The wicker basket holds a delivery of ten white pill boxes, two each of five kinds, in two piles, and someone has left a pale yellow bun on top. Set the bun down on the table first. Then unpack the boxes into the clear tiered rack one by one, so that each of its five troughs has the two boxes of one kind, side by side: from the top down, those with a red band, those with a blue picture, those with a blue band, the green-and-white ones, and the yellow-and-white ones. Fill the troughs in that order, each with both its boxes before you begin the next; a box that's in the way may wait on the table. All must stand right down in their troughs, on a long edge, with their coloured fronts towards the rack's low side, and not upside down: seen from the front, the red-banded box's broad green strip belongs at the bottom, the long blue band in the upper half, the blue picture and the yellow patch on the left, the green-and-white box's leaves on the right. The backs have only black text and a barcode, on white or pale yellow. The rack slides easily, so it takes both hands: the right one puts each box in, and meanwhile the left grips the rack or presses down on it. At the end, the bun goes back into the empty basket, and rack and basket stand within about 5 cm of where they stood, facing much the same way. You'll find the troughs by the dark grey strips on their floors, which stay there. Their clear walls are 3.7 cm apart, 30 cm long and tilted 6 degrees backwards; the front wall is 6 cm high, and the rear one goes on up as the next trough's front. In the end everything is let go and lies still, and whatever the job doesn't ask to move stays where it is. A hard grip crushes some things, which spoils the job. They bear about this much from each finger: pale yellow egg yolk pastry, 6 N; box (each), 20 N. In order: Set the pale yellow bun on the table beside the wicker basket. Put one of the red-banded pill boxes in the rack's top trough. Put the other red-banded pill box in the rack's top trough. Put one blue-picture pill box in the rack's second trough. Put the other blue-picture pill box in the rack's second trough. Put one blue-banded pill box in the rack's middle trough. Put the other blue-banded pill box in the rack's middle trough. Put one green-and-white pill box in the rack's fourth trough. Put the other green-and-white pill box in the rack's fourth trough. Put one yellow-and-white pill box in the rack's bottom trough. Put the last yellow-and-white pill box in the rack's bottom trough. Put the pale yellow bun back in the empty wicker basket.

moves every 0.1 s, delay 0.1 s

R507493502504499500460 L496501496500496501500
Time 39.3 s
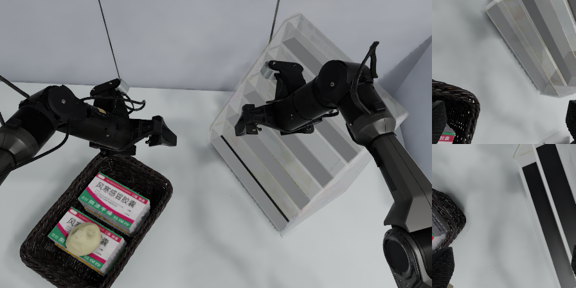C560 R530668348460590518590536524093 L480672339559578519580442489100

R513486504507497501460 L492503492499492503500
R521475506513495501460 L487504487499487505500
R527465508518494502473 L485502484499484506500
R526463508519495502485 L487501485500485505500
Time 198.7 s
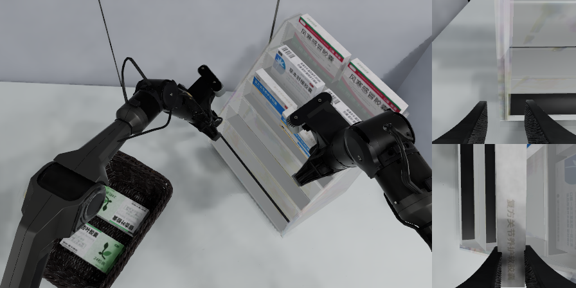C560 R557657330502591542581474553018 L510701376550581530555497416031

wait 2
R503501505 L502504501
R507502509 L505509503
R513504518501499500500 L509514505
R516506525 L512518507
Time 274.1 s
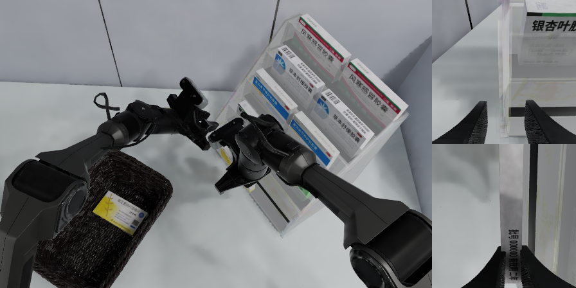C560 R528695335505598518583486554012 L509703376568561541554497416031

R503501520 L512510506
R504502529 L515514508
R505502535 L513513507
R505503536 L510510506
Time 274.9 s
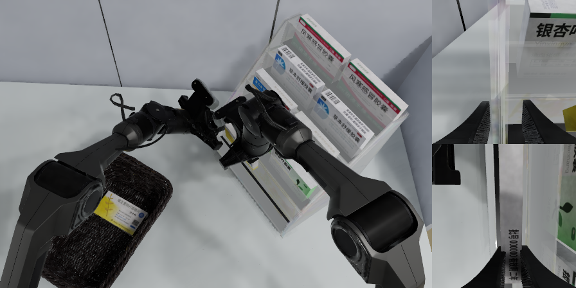C560 R531696350507598518583484554012 L516708379568561540553496415022

R498516503 L499500501501500500492
R498522502 L499500501500500500492
R497525503499499501500 L499501500500500501493
R497525504 L499501500500500500494
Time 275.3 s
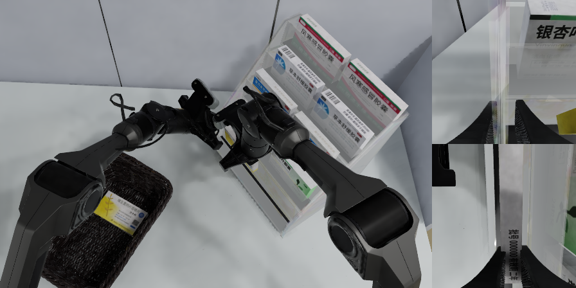C560 R531701349507598517582484555012 L516708379568561540553496415012

R497522503 L499501500500500500495
R497520503 L499500499500500500495
R498517504 L500500499499500500495
R498514504
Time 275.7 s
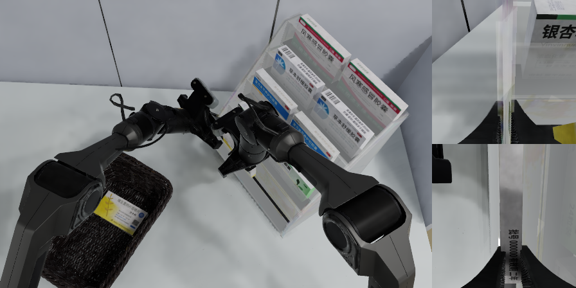C560 R530707349507598516582485556012 L515708380567561541554497416005

R498509504
R499506504
R499504503501501501509 L500500498500501500506
R499504503501501501509
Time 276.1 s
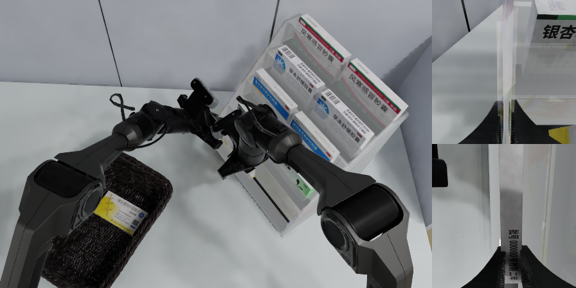C560 R530708349507598516582485555015 L515708380567561541554496416005

R499504503500501501506
R499503504
R499503503
R499501503
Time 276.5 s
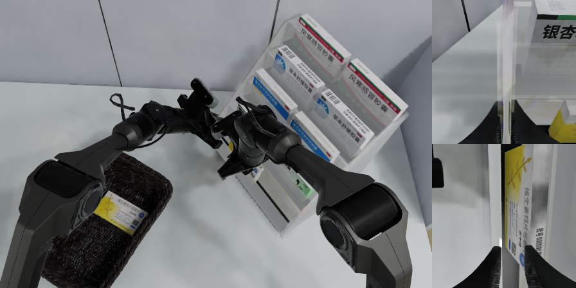C560 R530710349507599515582485555020 L515708380567561541554496416005

R499499503 L500501499500501500528
R499499503 L500501499500501500528
R499499503 L500499501500499500518
R499499502 L499497505
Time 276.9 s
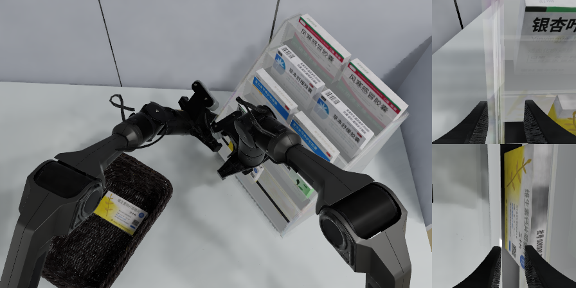C560 R530710350507599516582486555020 L516708378568562539552496415032

L498497505
L499498505
L499498504
R500495499 L500498503
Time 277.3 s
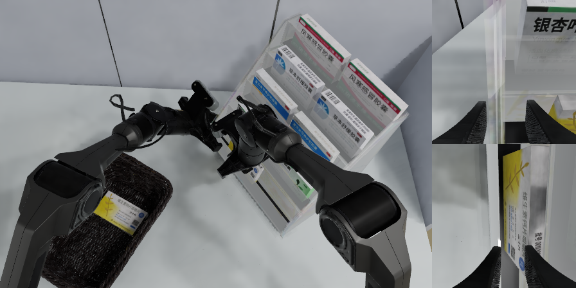C560 R530710350506598516583486554020 L515708379568562539553495416032

R499490498 L500498502
R495484493 L496495499
R492479487 L493492496
R488479477500500501500 L482488488
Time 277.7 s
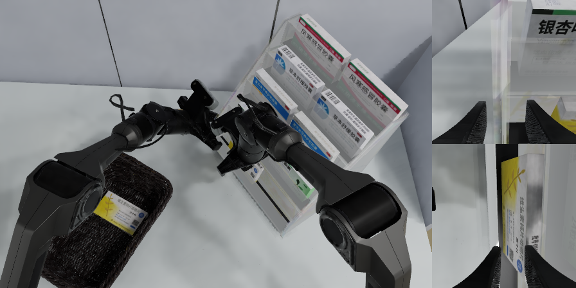C560 R530707351506598517583486554020 L515707378568562540554496416032

R481481467501499501500 L471486483
R485488471 L476490487
R494492467504499503515 L479495487496498501500
R504491463508499505515 L482499482492496503500
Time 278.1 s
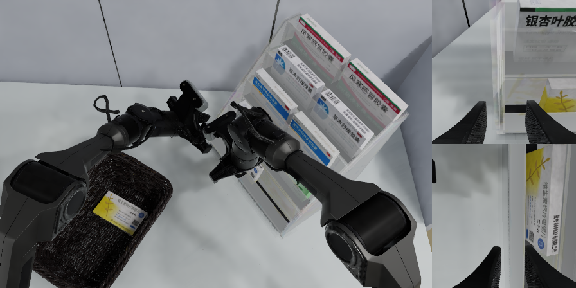C560 R526702341503598519583487554031 L507702374567563541555496417032

R505490467509499505508 L486502480491496503500
R506488466511498506500 L487505480489494504500
R508488464513497508500 L488507479488492505500
R510489465512497507500 L490508479488492505500
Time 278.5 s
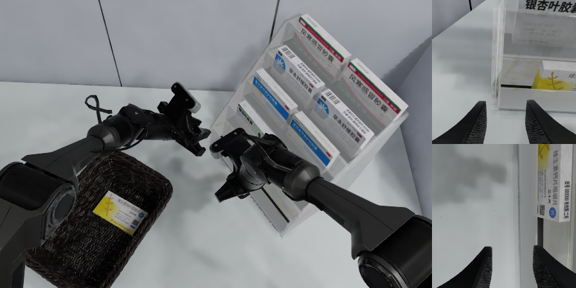C560 R528699332497596529584487553035 L503702368562569538560490421032

R510488464513497508500 L490506479488490506500
R510487462513497508500 L488505480489488506500
R509489464512497507500 L488504482490488506500
R508491469510497506500 L484502482491485506540
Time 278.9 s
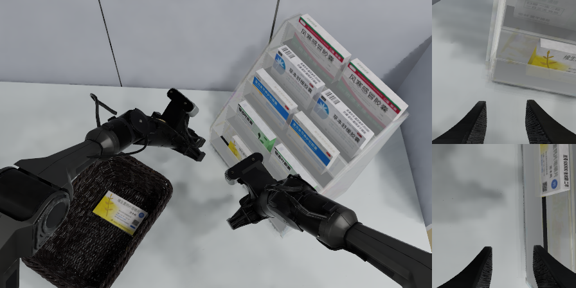C560 R532695320488590542584487553035 L500703362553577536570485430032

R507492473509497506500 L481500482492482506540
R505494481506498504500 L479496483494479506540
R502497489504498502500 L479492485496477505534
R500499495 L480487488500476502521
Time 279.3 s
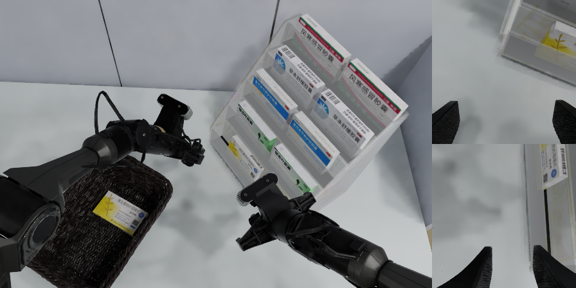C560 R533693315483586548584487552035 L492700356538583542586486451095

R500500496 L481484490502476500508
R500501496 L485480492505477496500
R501501495 L487477493506478494500
R500501496 L489480490505479494500
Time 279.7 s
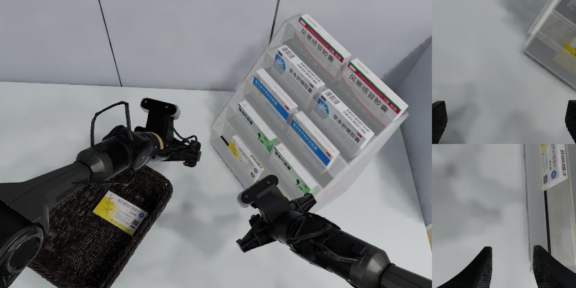C560 R533693314483586549584487553035 L487694354528580553595485472099

R500500498 L489485488503480494500
L486495483498479497500
L481503480494478499500
L478508478491477501500
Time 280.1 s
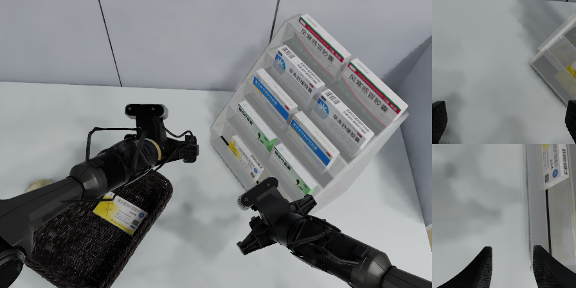C560 R533693314482585549583486554035 L484689350520578560598479495099

L477510477491477502500
L477510477491477502500
L476510476491477502500
L476509476491477502500
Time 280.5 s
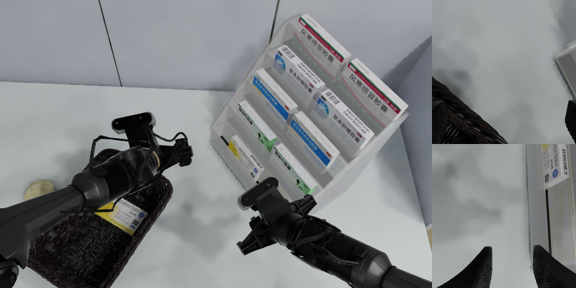C560 R533693314482585549583486554035 L478691343505583556596480521099

L476509476490477502500
L477509475490476502500
L477509474490476502500
L478508475490476501500
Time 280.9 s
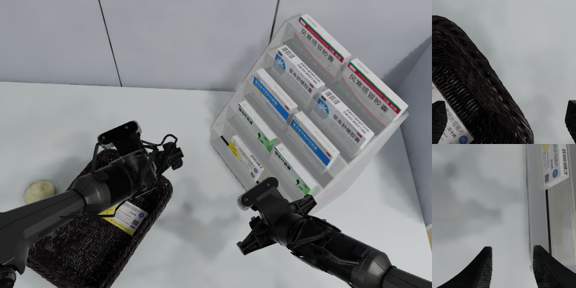C560 R533693314482585549583486554035 L470693335490588546586484549099

L478507476491476501500
L479507476491476501500
L480506477491477501500
L485504482493483501500
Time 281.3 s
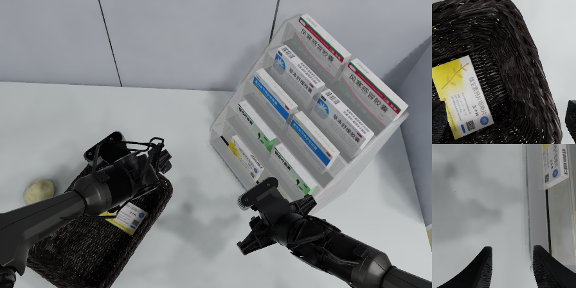C560 R533693314482585549583486554035 L465695329480592535571489570099

L486504485494486501500
L486504487494488501500
L487504487494488502500
L487504488495489502500
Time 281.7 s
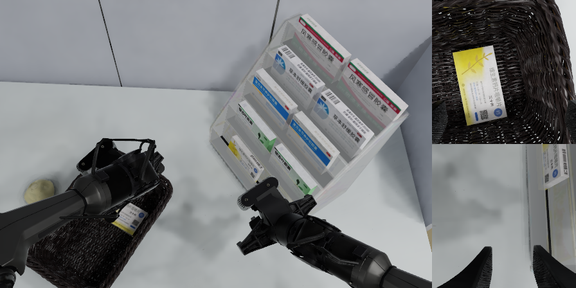C560 R533693314482585549583486554035 L463695325477593529563492577099

L489503490496491502500
L489504491496491501500
L488504490495491502500
L488504490495491502500
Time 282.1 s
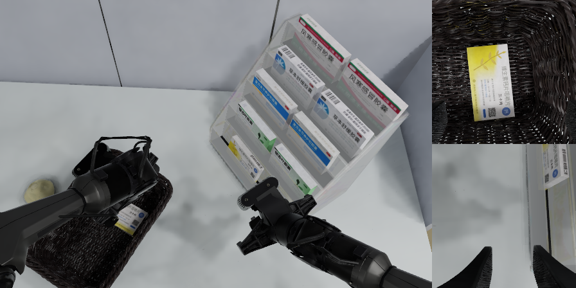C560 R533693314482585549583486554035 L461696323475594524556493583099

L490504491496493502500
L492503494497496502500
L494503496497498502500
L493503496497498502500
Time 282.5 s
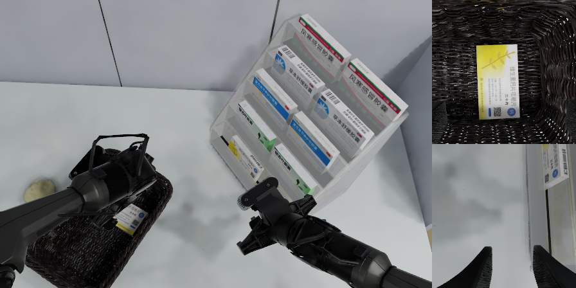C560 R533693314482585549583486554035 L460696322474594522552495585099

L494503496497498502500
L494503496498499502500
L495502497
L497502498
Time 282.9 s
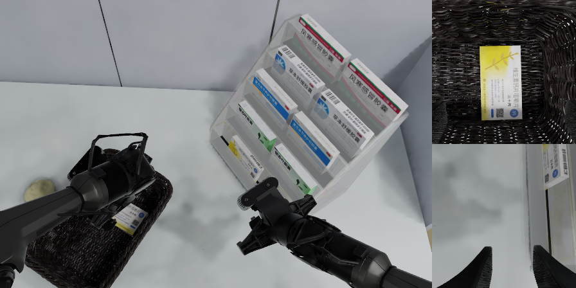C560 R533693314482585549583486554035 L459696321473594521551496586099

L497502498
L498502498
L499502499
hold
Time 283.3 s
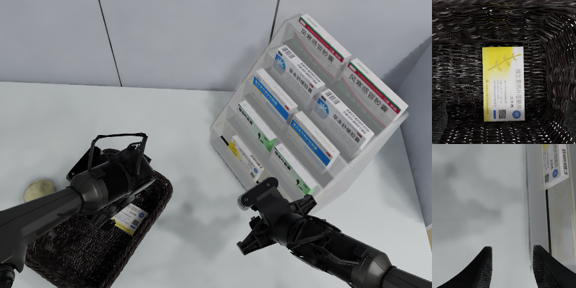C560 R533693314482585549583486554035 L459696321472594520551497586099

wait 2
L493506501500500497495
L486512501500499494495
L483523504500499492492
L485530507501500491493
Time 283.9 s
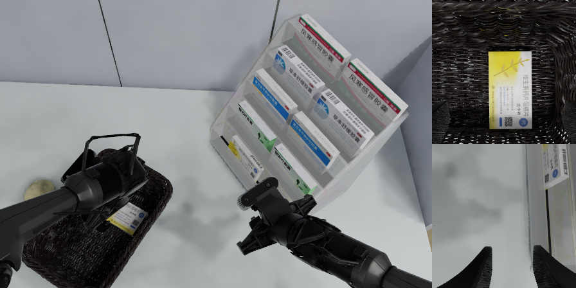C560 R533693314482585549583486554035 L454701320474595517549498587093

L490529508502501491500
L493533509502501494500
L496537510502501496500
L497534510502501498500
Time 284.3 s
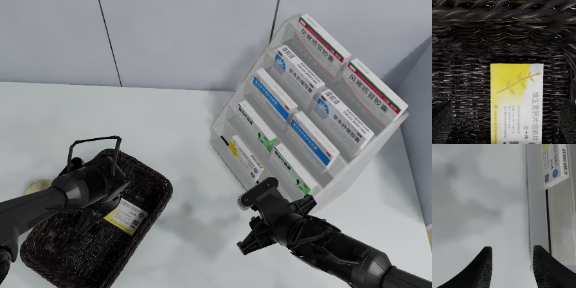C560 R533693314482585549583486554035 L450712322480596517549495587089

L497530510
L497527510
L498521508
L499516507
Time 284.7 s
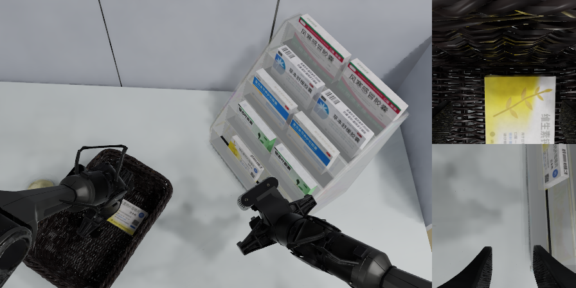C560 R533693314482585549583486554035 L447722324480596518550494587089

L501508505
L502504504
L502501503501500498495
L502500503501500498495
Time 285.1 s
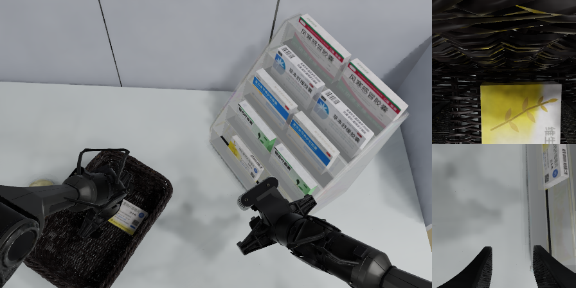C560 R533693314482585549583486554035 L447723324480596518549494587085

L502500503501500499492
L503500502501500499492
L503500502501500499492
L502500502501500499492
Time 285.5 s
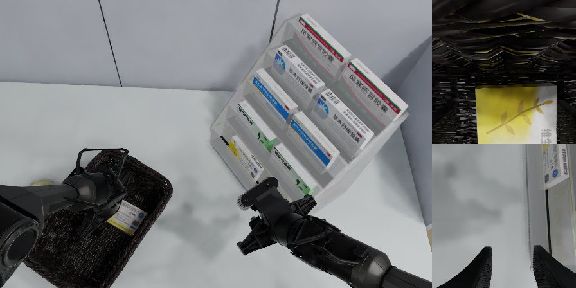C560 R533693314482585549583486554035 L447724324481596518549493587074

L502500501500500499492
L501500501500500499492
L501500500500500500492
L501500501500500500492
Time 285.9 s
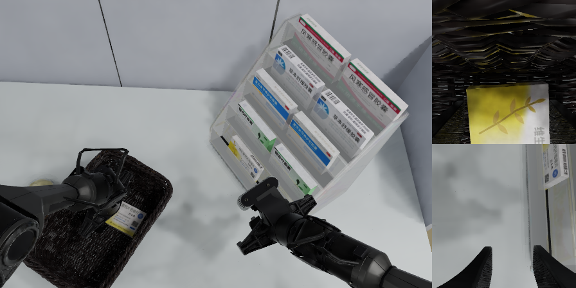C560 R533693314482585549583486554035 L448724325481596519549493587064

L500500500500500500494
L500500500500500500495
hold
hold
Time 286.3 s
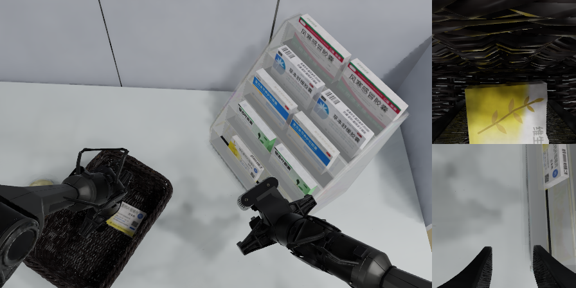C560 R533693314482585549583486554035 L448724325482596519549493587062

L501493500500500500506
L502486499
L501472499
L500459500
L500456500
L499455499
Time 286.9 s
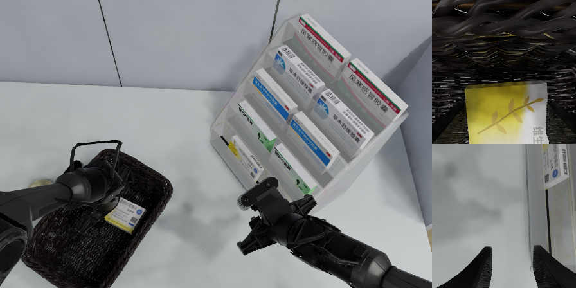C560 R533693314482585549583486554035 L448714325482597519548492587062

L498454499
L498452499
L498465498
L501466499502502500500
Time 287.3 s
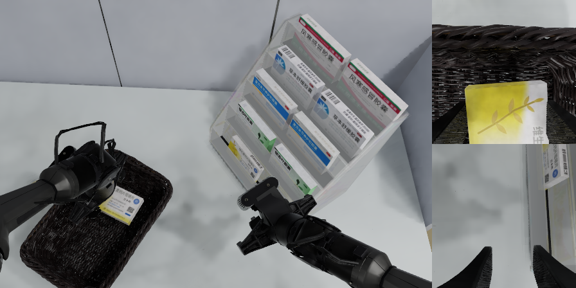C560 R533693314482585549583486554035 L448701326482596519549492587062

L503463499503503499500
L504464500503504498500
L514466502506508496500
L522469503509513493500
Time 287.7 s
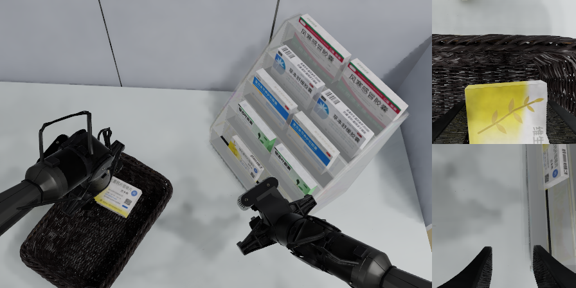C560 R533693314482585549583486554035 L449691326485596523551488585062

R497493501498501503500 L529469505513517491500
R493485501495501506500 L532469507515518490500
R487472503492502511500 L532471507515518490500
R483463504489504514500 L531473505514517490500
